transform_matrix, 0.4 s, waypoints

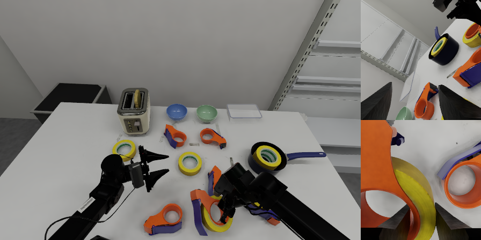R 173 -125 115, 16 28 -95, 83 -56 -3, 27. L 261 96 230, 32 -95 -1, -55 -18 -82, 50. Camera -65 38 802, 70 2 -72, 4 -100 2
right matrix: 0.540 0.827 0.155 0.173 0.778 -0.561 0.284 -0.125 0.322 -0.033 -0.946 0.115; gripper: 0.027
left matrix: -0.769 -0.551 0.324 0.261 -0.271 -0.178 -0.946 0.096 0.579 -0.815 -0.012 0.230; gripper: 0.050

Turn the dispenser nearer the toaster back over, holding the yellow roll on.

right matrix: 0.711 0.703 0.032 0.145 0.696 -0.709 0.112 -0.141 0.102 -0.057 -0.993 0.082; gripper: 0.000
left matrix: -0.699 -0.614 0.367 0.264 -0.309 -0.203 -0.929 0.099 0.645 -0.763 -0.048 0.222; gripper: 0.049
